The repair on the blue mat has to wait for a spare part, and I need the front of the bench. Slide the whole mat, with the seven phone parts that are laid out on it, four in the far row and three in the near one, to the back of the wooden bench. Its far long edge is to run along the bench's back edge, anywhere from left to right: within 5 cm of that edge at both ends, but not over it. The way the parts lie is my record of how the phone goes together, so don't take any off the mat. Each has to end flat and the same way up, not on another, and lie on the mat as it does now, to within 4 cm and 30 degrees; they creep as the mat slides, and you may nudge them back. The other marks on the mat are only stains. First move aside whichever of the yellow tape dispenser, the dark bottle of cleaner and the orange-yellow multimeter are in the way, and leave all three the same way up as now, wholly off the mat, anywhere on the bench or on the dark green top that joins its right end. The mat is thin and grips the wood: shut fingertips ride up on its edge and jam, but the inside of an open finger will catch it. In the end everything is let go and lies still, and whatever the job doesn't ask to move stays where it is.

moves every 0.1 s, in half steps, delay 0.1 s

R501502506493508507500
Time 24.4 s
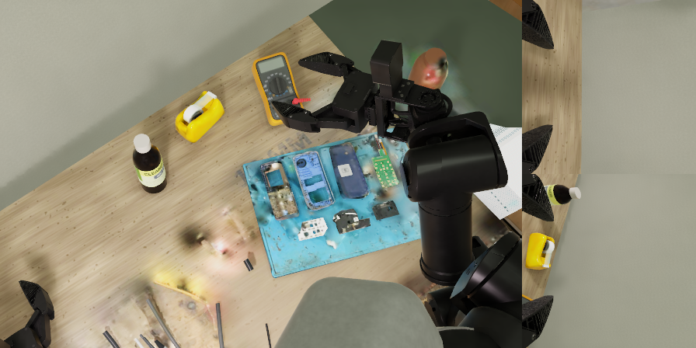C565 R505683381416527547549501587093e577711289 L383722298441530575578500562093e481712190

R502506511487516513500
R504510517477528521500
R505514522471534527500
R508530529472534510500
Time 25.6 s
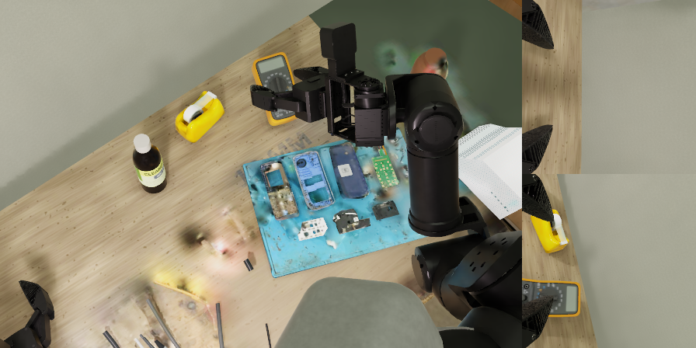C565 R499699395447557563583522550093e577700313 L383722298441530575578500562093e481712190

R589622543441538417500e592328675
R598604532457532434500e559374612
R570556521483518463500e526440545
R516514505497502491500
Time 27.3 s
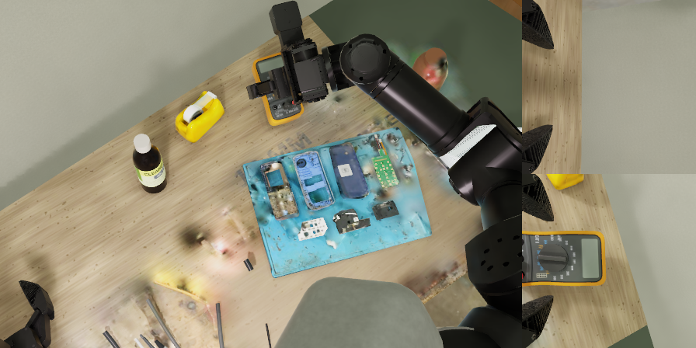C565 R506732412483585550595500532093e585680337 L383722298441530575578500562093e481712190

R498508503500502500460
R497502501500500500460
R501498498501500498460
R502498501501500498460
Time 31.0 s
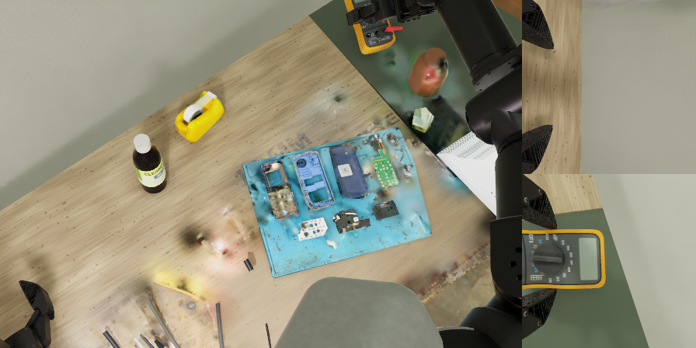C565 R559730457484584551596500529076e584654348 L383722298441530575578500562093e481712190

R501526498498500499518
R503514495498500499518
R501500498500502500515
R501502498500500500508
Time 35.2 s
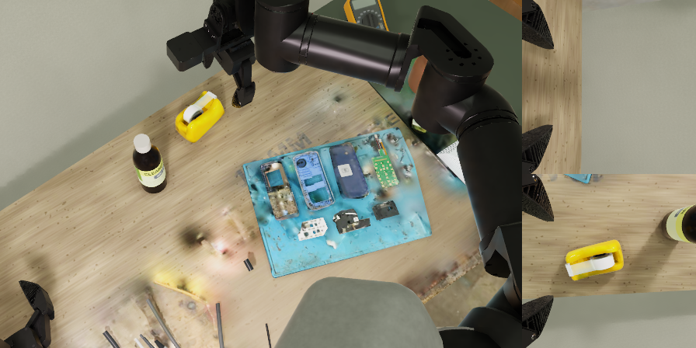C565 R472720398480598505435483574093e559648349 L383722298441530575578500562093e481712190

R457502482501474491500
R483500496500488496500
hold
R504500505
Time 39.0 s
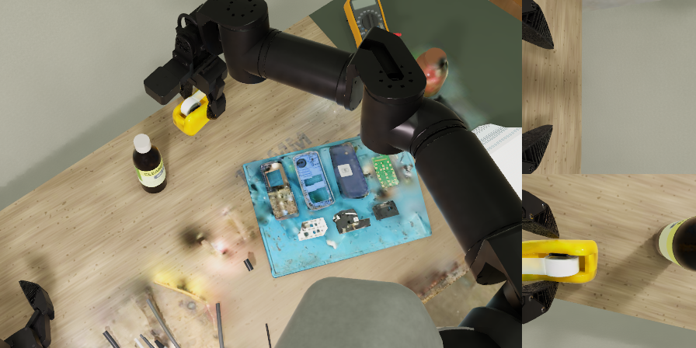C565 R465732396485599503422486562054e542652343 L383722298441530575578500562093e481712190

R496498500
R495496497
R497496498
R496498500
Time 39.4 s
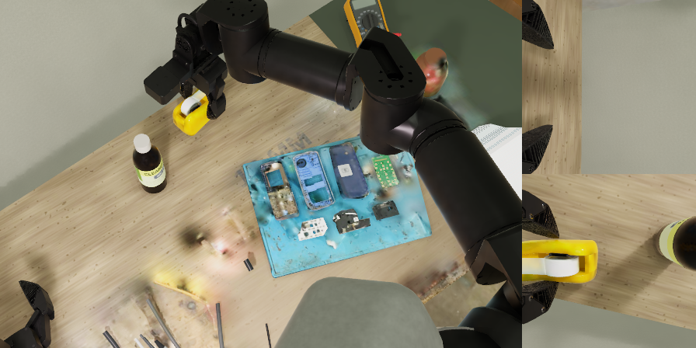C565 R465731396485599503422486562054e542652343 L383722298441530575578500562093e481712190

R496498500
R497496498
R495496497
R496498500
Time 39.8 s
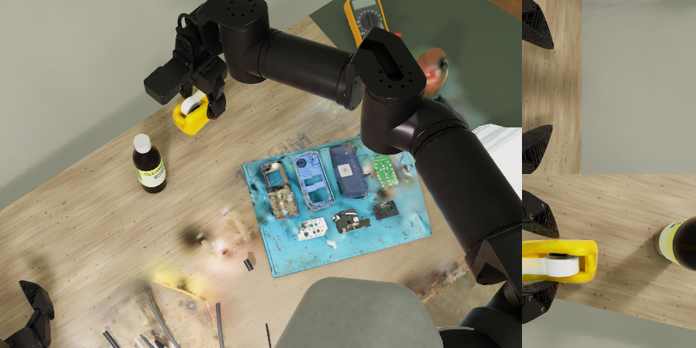C565 R465731396485599503422486562054e542652343 L383722298441530575578500562093e481712190

R496498500
R496498500
R495496497
R495496497
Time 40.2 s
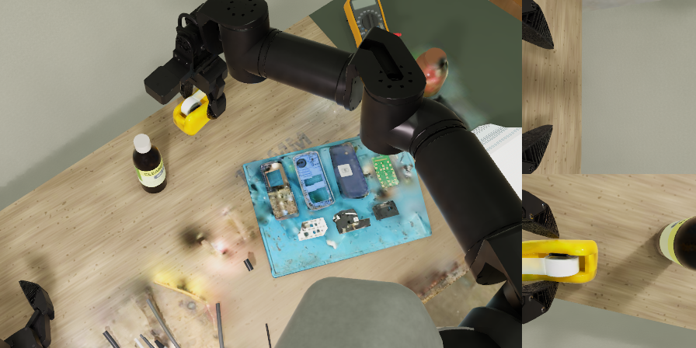C565 R465732397485599503422486562054e542652343 L383722298441530575578500562093e481712190

R497498498
R497498501
R496498500
R496498500
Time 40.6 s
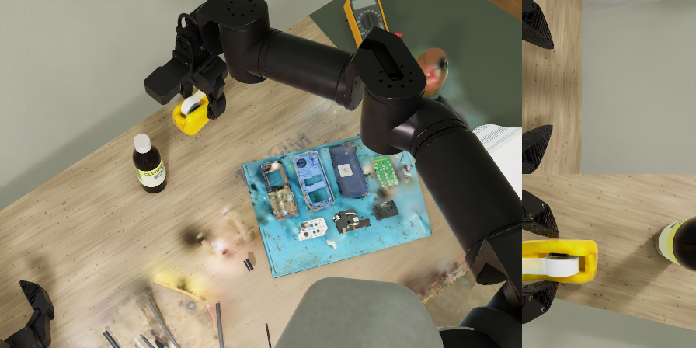C565 R465732397485599503423486562054e542652343 L383722298441530575578500562093e481712190

R495496497
R497496498
R496498500
R496498500
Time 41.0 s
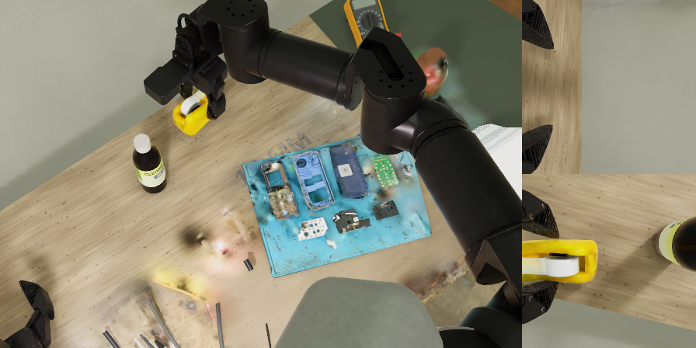C565 R465732397485599503422486562054e542652343 L383722298441530575578500562093e481712190

R496498500
R495496497
R503496476499504502490
R513496454499506502490
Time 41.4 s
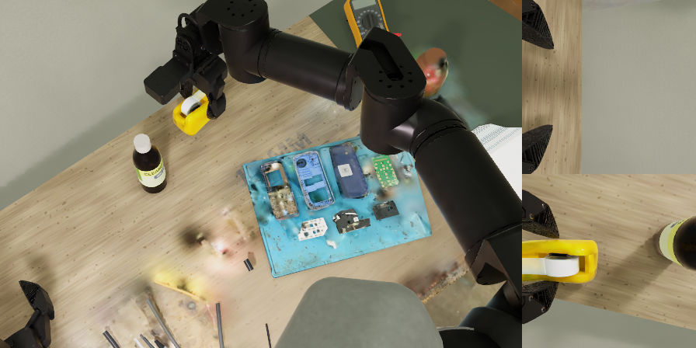C565 R466731395485599503424486563054e546652344 L383722298441530575578500562093e481712190

R524498422501506503490
R528498401501508503490
R524498382499510502490
R518498376499512502490
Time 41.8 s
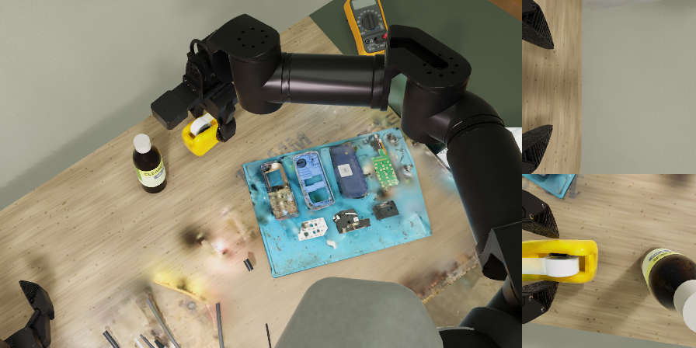C565 R473731378486599506431486571054e558653348 L383722298441530575578500562093e481712190

R499496371498510503490
R488496374498510503490e485532490
R471494379499510502490e457534482
R461498380497510501490
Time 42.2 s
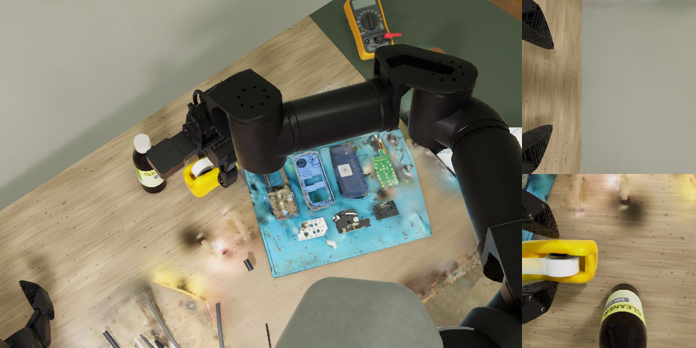C565 R472731354486599507439486578054e558657347 L383722298441530575578500562093e481712190

R462500404499508502490
R470504428501508503490
R481514459
R486522474
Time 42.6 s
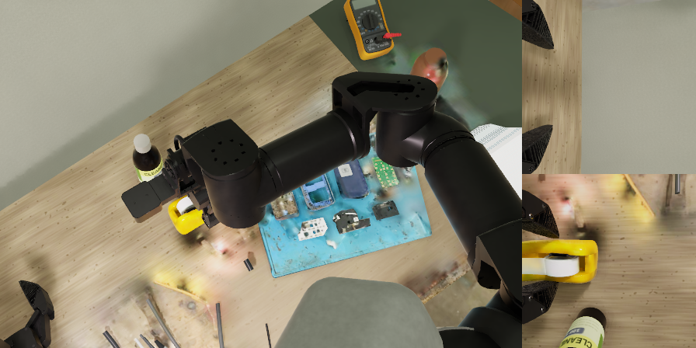C565 R467733339486599507443486581054e549662343 L383722298441530575578500562093e481712190

R494530491
R495532497
R496518500499500502539
R496502500499500502539
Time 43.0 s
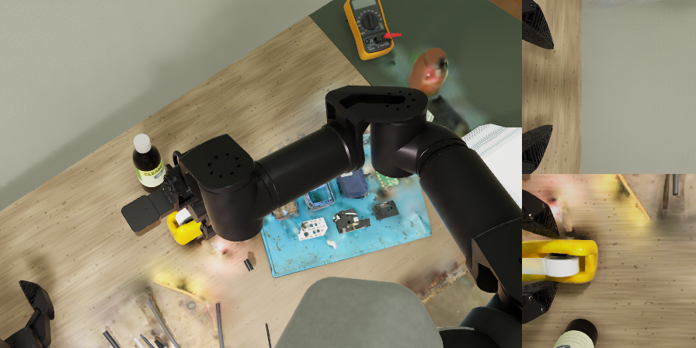C565 R466738337486599507443486581057e548665341 L383722298441530575578500562093e481712190

R497500501500500500535
R499500502500500500518
R500500500500500500505
hold
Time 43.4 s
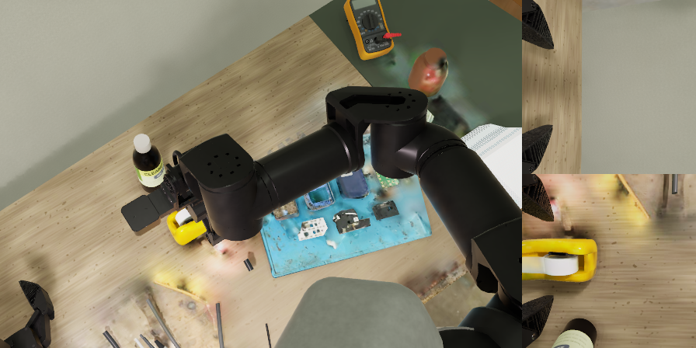C565 R466738338486599507443486581093e548665341 L383722298441530575578500562093e481712190

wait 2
R503476499
R507452497
R511416498
R519396493
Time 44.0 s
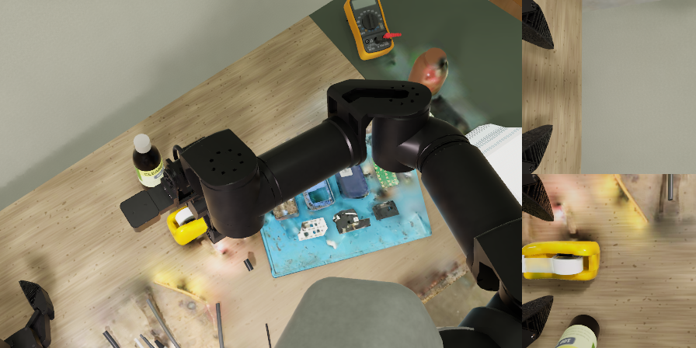C565 R469729337486599506443487581093e551661343 L383722298441530575578500562093e481712190

R550408504492498512500
R542454505498506511500
R563470502495512511500e572590484
R591474495491512518500e613608475
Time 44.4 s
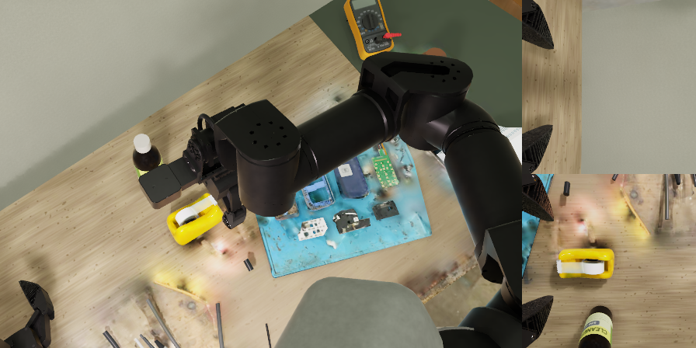C565 R475716338480598503444486581093e564660346 L383722298441530575578500562093e481712190

R640480500485516526500e683612463
R669490504481518530500e730600441
R664496508482516529500e729574410
R648504502483514527500e712570365
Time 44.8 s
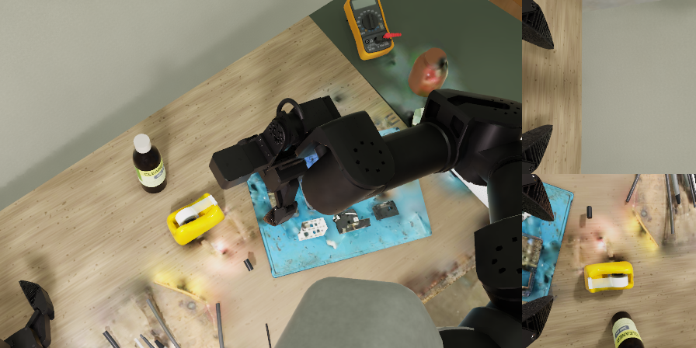C565 R498713338464593495453486587093e590676336 L383722298441530575578500562093e481712190

R654512501482514529500e702574311
R666526497482510529500e689570258
R684538495482506531500e669552221
R698556492483504530494e641522210
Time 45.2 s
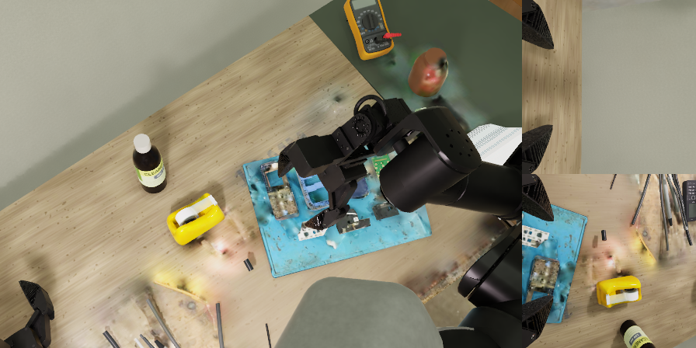C565 R515715334447584484453487587093e615686309 L383722298441530575578500562093e481712190

R705572489484506525494e606488235
R690576482485506524493e570466288
R667574474483504522500e545458353
R618568479486502517500e526466422
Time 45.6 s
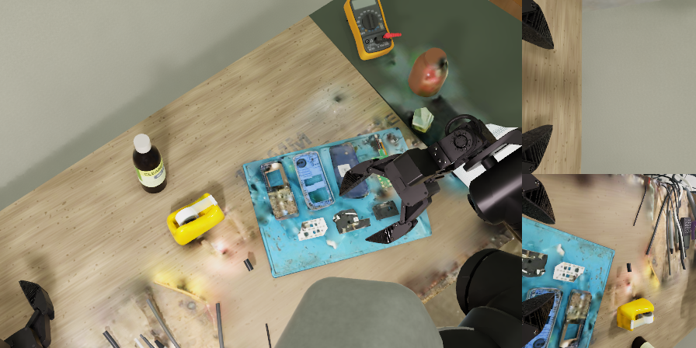C565 R545726330433570475453486587086e630687275 L383722298441530575578500562093e481712190

R574564488490504508500
R530556493495502504500
R509558497e505496508
R500534500e507492512
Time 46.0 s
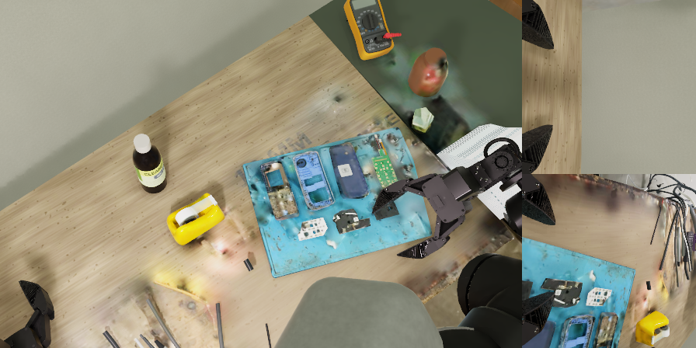C565 R554738329430566473455487588085e632684268 L383722298441530575578500562093e481712190

R505514496
hold
hold
hold
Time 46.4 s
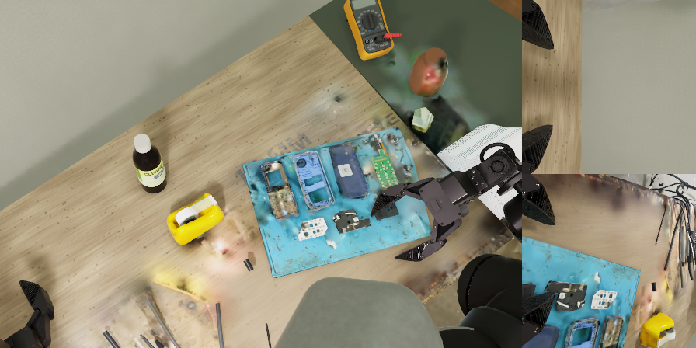C565 R555740328430566473454488588085e632683269 L383722298441530575578500562093e481712190

R500506500
R500510500
R500512500
R499512502
R499512502e506494509
